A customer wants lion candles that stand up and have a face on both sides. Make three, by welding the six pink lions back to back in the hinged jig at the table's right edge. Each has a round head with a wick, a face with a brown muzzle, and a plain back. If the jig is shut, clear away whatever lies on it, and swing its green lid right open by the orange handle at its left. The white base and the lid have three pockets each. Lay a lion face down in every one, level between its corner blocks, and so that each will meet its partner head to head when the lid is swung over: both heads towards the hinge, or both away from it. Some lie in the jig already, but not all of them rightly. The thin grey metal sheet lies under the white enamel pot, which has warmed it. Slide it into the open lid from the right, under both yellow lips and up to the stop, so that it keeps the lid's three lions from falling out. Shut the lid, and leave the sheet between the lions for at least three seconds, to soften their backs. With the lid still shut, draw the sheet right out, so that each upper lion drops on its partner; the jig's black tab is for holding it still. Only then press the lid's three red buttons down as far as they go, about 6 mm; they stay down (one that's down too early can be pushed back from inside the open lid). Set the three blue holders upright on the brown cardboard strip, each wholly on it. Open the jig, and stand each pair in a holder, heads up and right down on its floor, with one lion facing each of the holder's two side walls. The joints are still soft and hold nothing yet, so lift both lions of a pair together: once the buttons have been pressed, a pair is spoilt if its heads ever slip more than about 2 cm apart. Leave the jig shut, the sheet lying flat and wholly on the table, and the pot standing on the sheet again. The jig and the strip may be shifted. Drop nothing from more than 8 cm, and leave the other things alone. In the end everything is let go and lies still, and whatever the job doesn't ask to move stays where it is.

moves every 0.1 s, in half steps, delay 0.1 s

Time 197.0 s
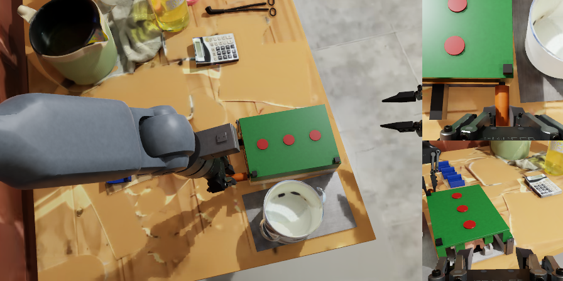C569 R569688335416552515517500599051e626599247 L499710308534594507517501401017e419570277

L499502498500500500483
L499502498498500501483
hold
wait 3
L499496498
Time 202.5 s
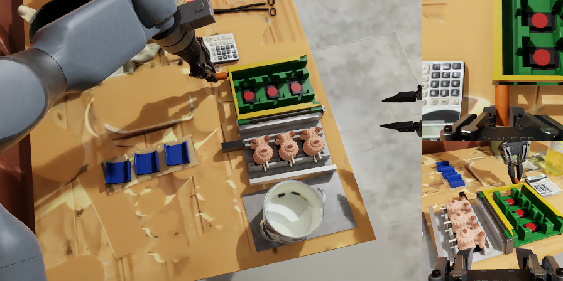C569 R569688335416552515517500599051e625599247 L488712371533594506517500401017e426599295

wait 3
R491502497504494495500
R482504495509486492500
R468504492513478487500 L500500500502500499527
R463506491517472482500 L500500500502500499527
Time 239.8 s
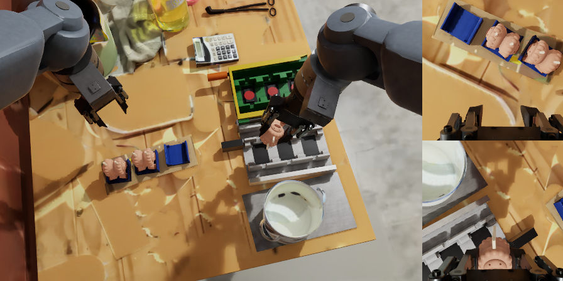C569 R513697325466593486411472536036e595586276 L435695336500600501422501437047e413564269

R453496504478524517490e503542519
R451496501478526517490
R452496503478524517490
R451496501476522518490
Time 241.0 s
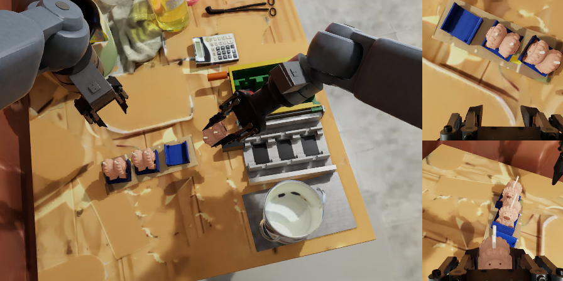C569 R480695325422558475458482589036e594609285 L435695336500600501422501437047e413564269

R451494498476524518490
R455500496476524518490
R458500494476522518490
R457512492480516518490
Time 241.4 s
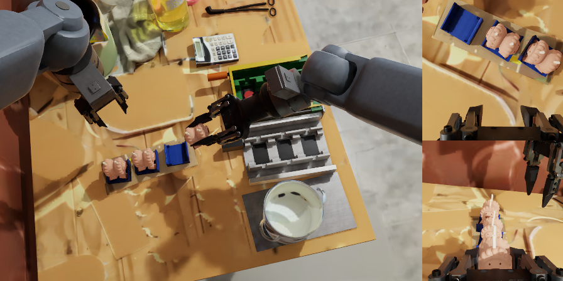C569 R471695325412543481477494597036e595617286 L435695336500600501422501437047e413564269

R454518492488508518490
R458518491491504515490
R473510499495504510490
R481510500498502508490
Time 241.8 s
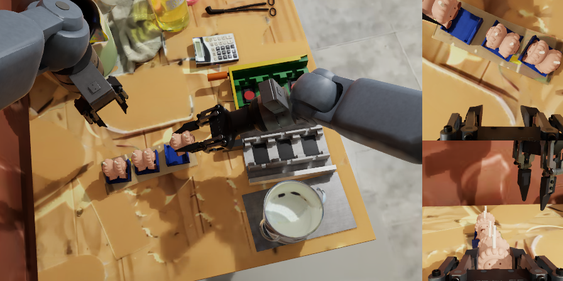C569 R464698324407533483481499598036e593624287 L435695336500600501422501437047e413564269

R483510499498500508490
R484512498497500507490
R487510499499500506490
R487506499501500504490
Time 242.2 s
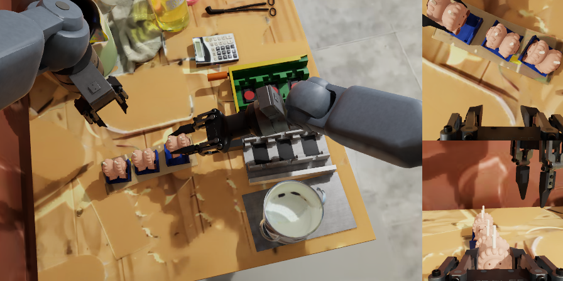C569 R461702324406528483482500598036e591629288 L435695336500600501422501437047e413564269

R487506499501500504490e482500509
R488506500500500507490e482500509
R494510499
R497506499
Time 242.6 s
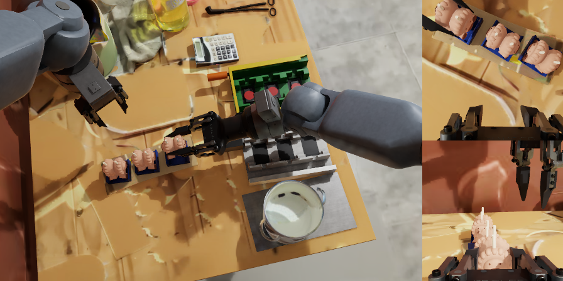C569 R459703324404525483483499598036e588630289 L435695336500600501422501437047e413564269

hold
R498498497
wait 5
R499506498
R498514497497498499490
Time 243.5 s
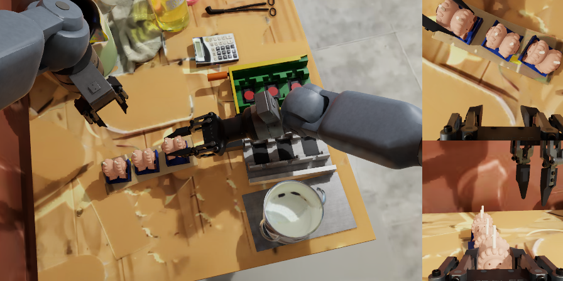C569 R459703323404524483482499598036e588631289 L435695336500600501422501437047e413564269

R499520498
R498520501
R501520502
R500520500
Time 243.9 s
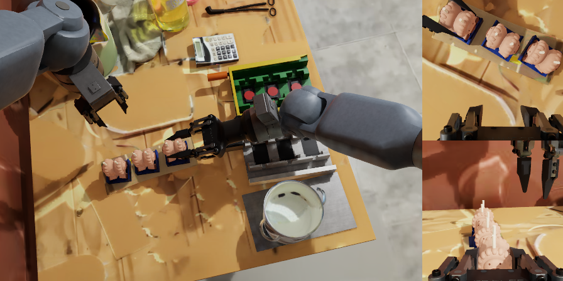C569 R459707323405524482482500598036e586633290 L435695336500600501422501437047e413564269

R500512500e491496504
R500504500e493492504
R500504500501500497514
R501504502501500497513
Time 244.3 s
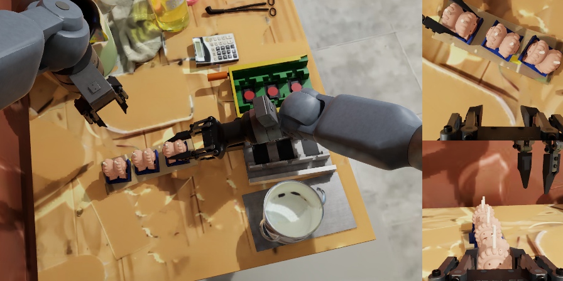C569 R459708323405524482482500598036e585633290 L435695336500600501422501437047e413564269

R502504499500500500511
R500500500
hold
hold
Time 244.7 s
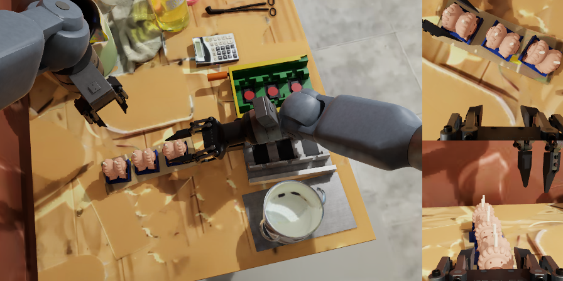C569 R459709323405524482482500598047e586632290 L435695336500600501422501437047e413564269

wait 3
R521488503
R543476508
R570454519503502493500
R581438519503500486500
R586426515505500478500
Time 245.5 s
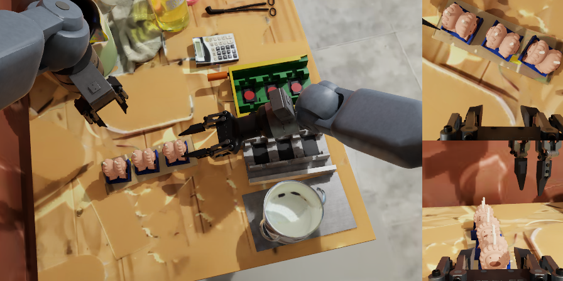C569 R471701326406529482482501598047e593625286 L435695336500600501422501437047e413564269

R584428512505500471500
R577448505504502481500
R570472505503506493500
R571498499499508496500
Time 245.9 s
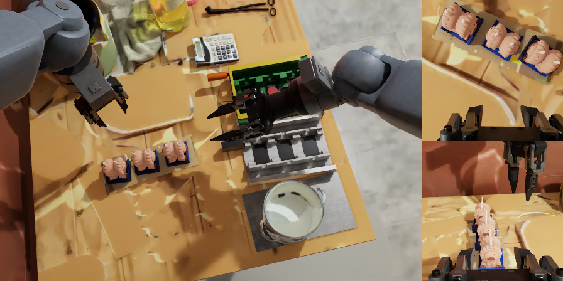C569 R488691328410542486484501599047e604611279 L435695336500600501422501437047e413564269

R569496503501508497500
R570496505501508497500
R574500504501508497500
R547498503
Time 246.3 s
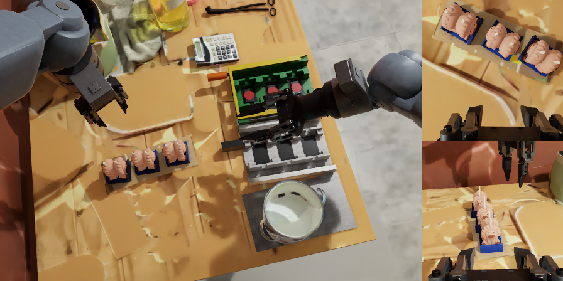C569 R502690329410544491490501600047e611609271 L435695336500600501422501437047e413564269

R547498503501506497500
R562496503501506497500
R578498506501510497500
R549500506501506497500e525506469
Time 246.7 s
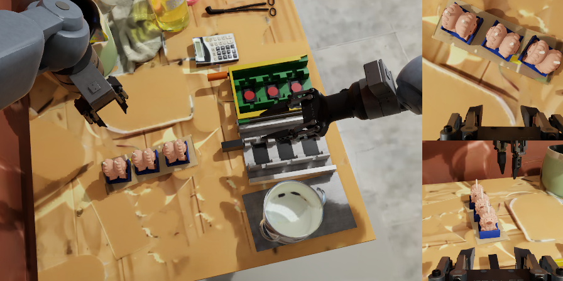C569 R512690330411545494494501600047e616609266 L435695336500600501422501437047e413564269

R547498506501506497500
R559496507501506497500
R576498508501510497500
R549500506501506497500
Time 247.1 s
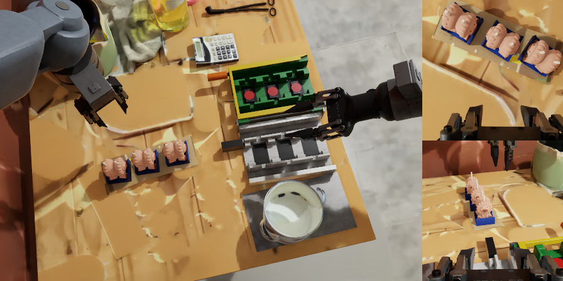C569 R525690331411547499499501600047e622610259 L435695336500600501422501437047e413564269

R548500504501506497505
R561498506501506497505
R580498510501510497500
R552500507501508497500
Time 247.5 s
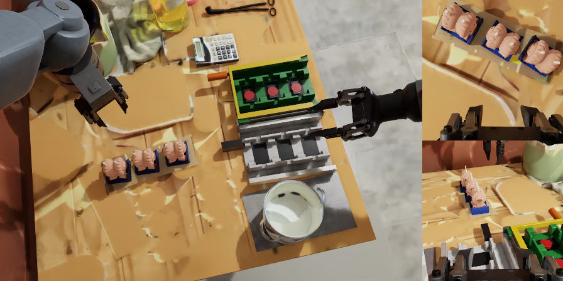C569 R535689331412548502503501600051e625610254 L435695336500600501422501437047e413564269

R549498506501506497500
R561498506501506497500
R579498511502510496500
R552500507501506497500
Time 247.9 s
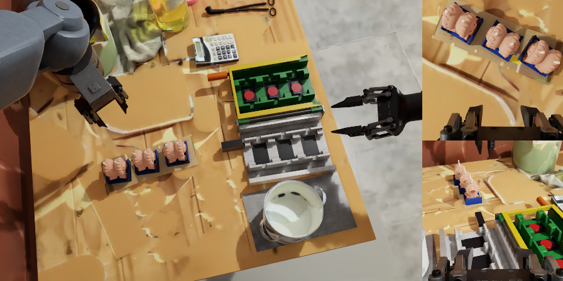C569 R549689333413550507509500600051e628610248 L435695336500600501422501437047e413564269

R549498506501506497500
R554498506501506497500
R559500507501508497500
R547500506501506497500
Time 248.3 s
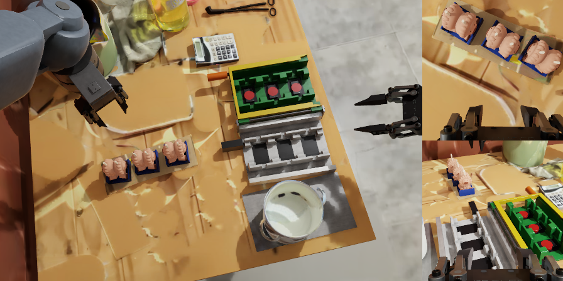C569 R558689334415551511512500599051e629611244 L435695336500600501422501437047e413564269

R534498504
R528498503502504499500
R525500503
R523500502
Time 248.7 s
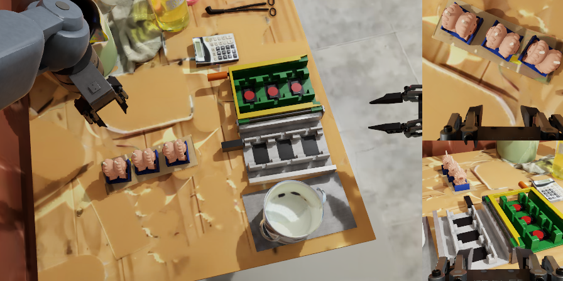C569 R564689334415551513515499599051e630611242 L435695336500600501422501437047e413564269

R518500502
R517500501500504500500
R517502501
R517500501
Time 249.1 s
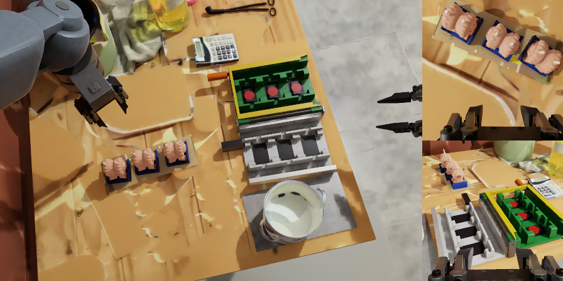C569 R568689334415551514516499599051e631611242 L435695336500600501422501437047e413564269

R513500501
R506500501
hold
hold
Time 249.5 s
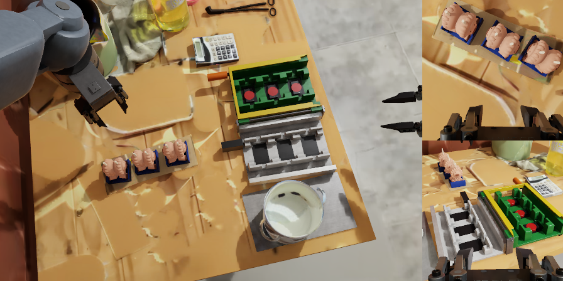C569 R569688335416552514516499599051e631611241 L435695336500600501422501437047e413564269

hold
L513502508498492497500
L525504517497484495500
L540508532497474492500
L552508540496468491500
L554510543496466491500
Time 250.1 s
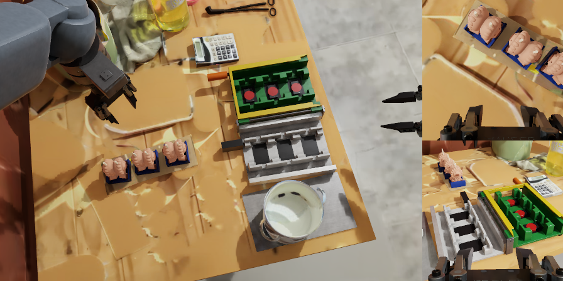C569 R569688335416552514516499599051e631611241 L443696340507600498435503424047e416567274

L557508547498466489500
L555510545495466489500
L557510544495466489500
L555510545498466489500
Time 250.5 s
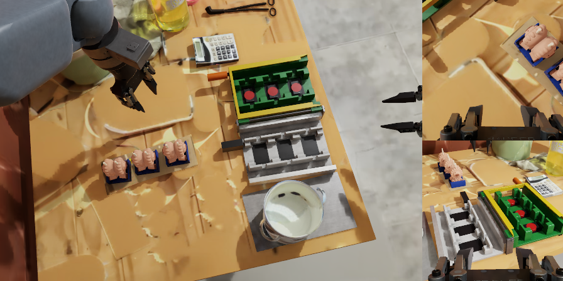C569 R569688335416552514516499599051e631611241 L455698349516599498458505410047e420573280

L557508544498468489500
L557508544495468489500
L559510543495466489500e506540527
L557510544496466491500e504540524
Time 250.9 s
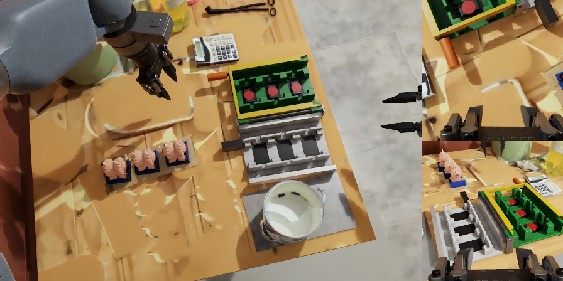C569 R569688335416552514516499599051e631611241 L467700358523597500482504402047e422580286

L554508539497468488500
L535504528497480492500
L527504520499484496500
L531504523498482494500
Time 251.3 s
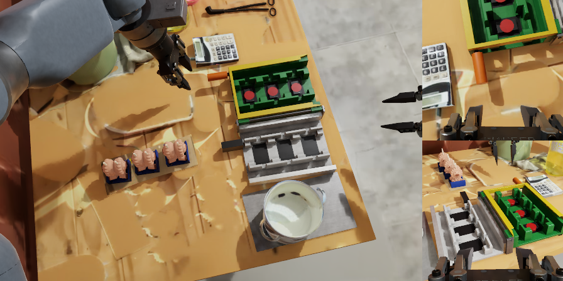C569 R569688335416552514516499599051e631611241 L475701364529596503500503400047e423586289

L529506519498486494500
L523504516498488497500
L518502512499490498500e493518507
L517502511501492497500e487520506
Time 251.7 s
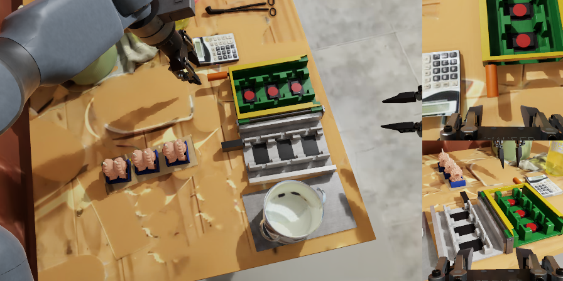C569 R569688335416552514516499599051e631611241 L480701367531595504509501400047e424588291

L514502510499494496500
L511502510499494498500
L511502510499494498500
L514502507501494497500
